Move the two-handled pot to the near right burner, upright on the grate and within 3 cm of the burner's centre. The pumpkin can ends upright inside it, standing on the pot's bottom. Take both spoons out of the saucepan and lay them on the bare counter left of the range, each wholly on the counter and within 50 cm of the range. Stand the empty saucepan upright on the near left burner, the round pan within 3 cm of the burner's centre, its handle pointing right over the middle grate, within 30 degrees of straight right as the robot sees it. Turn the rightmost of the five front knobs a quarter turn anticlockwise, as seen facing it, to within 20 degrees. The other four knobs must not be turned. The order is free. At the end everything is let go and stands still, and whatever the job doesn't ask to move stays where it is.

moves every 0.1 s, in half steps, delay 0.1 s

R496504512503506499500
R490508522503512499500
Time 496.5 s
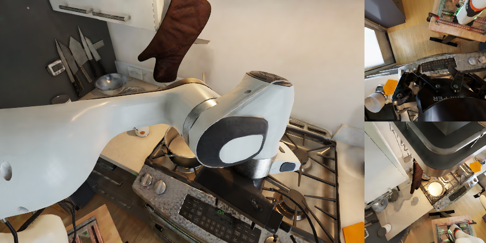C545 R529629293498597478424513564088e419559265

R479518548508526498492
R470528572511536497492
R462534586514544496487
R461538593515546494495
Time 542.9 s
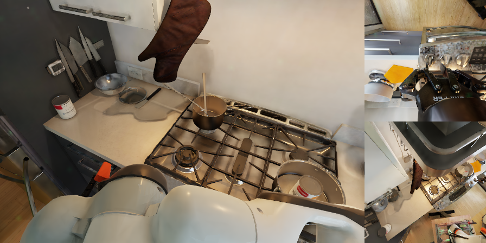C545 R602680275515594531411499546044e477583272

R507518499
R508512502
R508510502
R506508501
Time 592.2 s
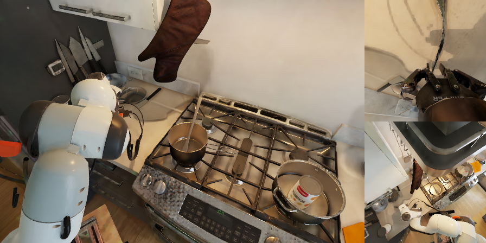C545 R402693445491596527405500467038e439583324

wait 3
R497498501
R496498500
R497482496
R500466491
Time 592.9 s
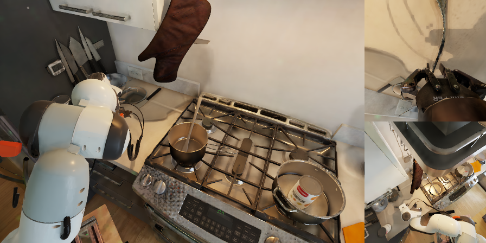C545 R402692445491596527405500468038e440582323

R512432477502500501500
R526404464503502499500
R551406452506508497500
R569418444509512496500
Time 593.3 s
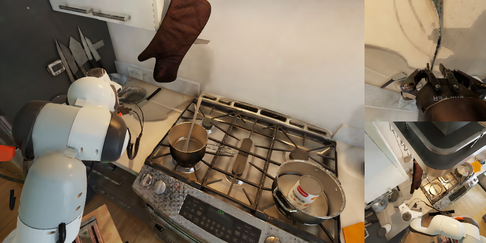C545 R406680443489594531404499471038e439577316

R579436438512514495500
R558462452509510496500
R561470455511512497500
R561468458514514499500
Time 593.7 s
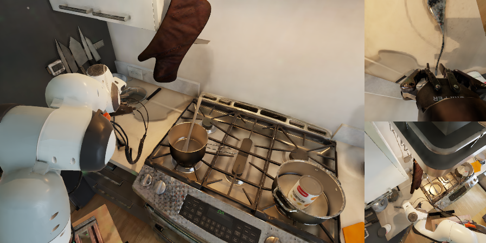C545 R415674437492593535403501477038e437570306

R572460459519516499500
R559466466515512497500
R563464464514512496500
R563460464515514497500
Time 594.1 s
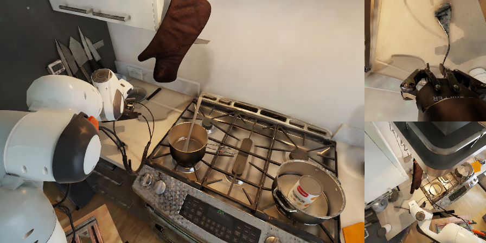C545 R425670432494590543401500486038e432565298

R571454461520516497500
R557460470515512494500
R558460468515512492500
R560456469517514493500
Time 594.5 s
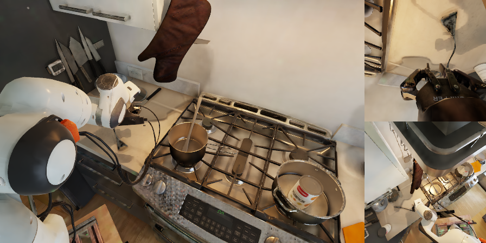C545 R434667428497587549400500493038e425562292

R570450467519516494500
R555458475515512494500
R557456474515512494500
R556454476516512495500
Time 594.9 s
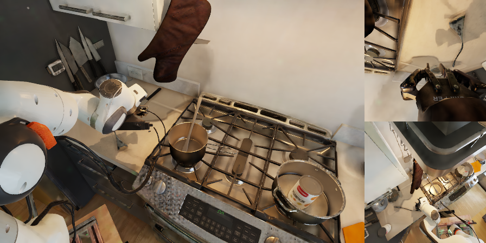C545 R445663423502583556400501502038e417561287

R564452473518514496500
R544460483515508497500
R544462483515508497500
R548462483515508497500
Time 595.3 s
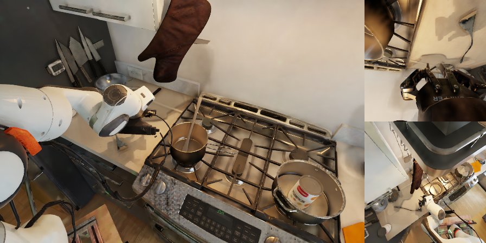C545 R456659418508579561401501511038e414560284

R559462480517510498500
R541468488512506499500
R544470490512506499500
R549472493512506499500
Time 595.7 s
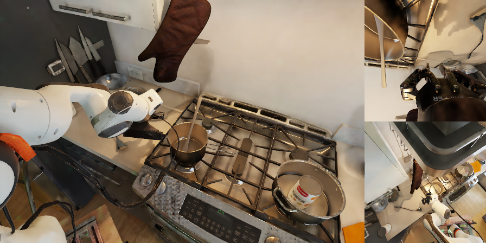C545 R467655414513575565402501519038e414560282

R560470489514508499500
R542476498510504499500
R545476501510504499500
R551474507513504498500
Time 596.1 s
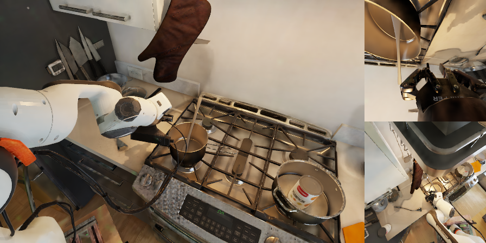C545 R477653409518572567403501525038e415560280

R564472507514506499500
R547476514512504499500
R554480518510504499500
R559484521510504499500
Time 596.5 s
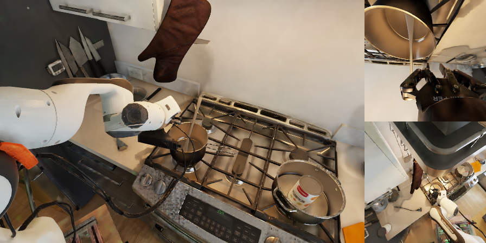C545 R488651405524568570405501532038e417559280

R570486522511504497500
R558490527508502498500
R558494531508502498500
R552496535507502499500
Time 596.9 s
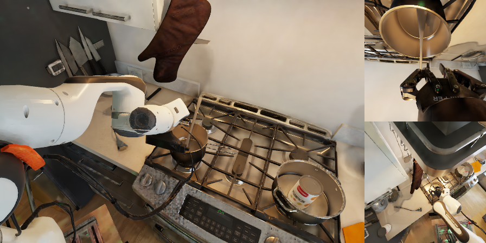C545 R498650403528565571407500536038e419560281

R552496535507500499500
R547496535507500499500
R543496535505500498500
R533496536505498498500
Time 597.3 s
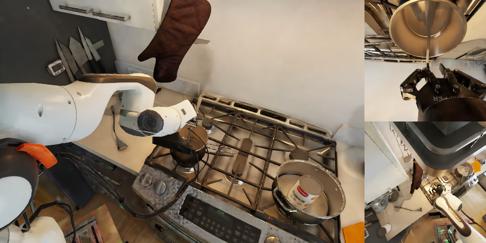C545 R504650403530564571408500539038e423560283

R525500538
R520502543
R517506544
R518506546
